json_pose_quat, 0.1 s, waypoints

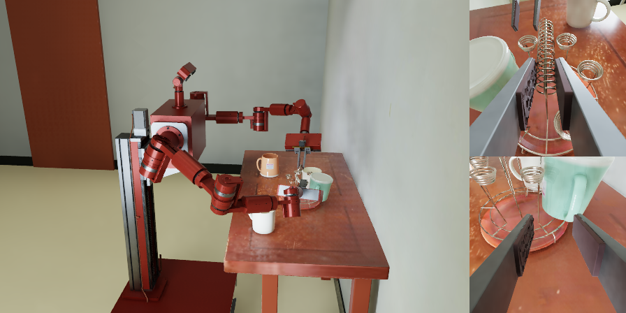R 602 -145 103, 23 88 -42, 97 -25 2, 35. L 583 28 159, -8 -82 -56, -98 16 -8, 15. Base. Head 0 42. Camera 493 -1776 854, -11 93 -34, 99 11 0
{"right": {"position": [0.602, -0.145, 0.103], "rotation": [0.325, -0.664, -0.519, -0.430], "gripper": 0.035}, "left": {"position": [0.583, 0.028, 0.159], "rotation": [0.330, 0.558, -0.685, 0.331], "gripper": 0.015}, "base": [0.000, 0.000, 0.000], "head": [0.000, 0.734]}

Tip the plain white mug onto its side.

{"right": {"position": [0.523, -0.171, 0.115], "rotation": [0.112, -0.637, -0.696, -0.311], "gripper": 0.047}, "left": {"position": [0.582, 0.028, 0.159], "rotation": [0.323, 0.562, -0.687, 0.329], "gripper": 0.000}, "base": [0.000, 0.000, 0.001], "head": [0.000, 0.730]}
